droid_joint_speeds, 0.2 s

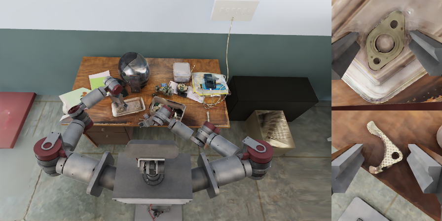R joints 159 -114 -123 -37 14 72 23, 421 106 19, 43 30 -85, 57 -82 0, 51. L joints 19 78 -28 -44 -63 86 -20, 531 293 19, 6 -3 -100, -39 -92 0, 58. Camera -179 -34 1234, 50 -1 -87, 1 -100 2

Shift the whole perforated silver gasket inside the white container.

[0.01, -0.01, 0.00, 0.01, 0.00, 0.00, 0.00, 0.37, 0.01, -0.01, 0.00, -0.02, 0.01, 0.00, 0.00, 0.30]
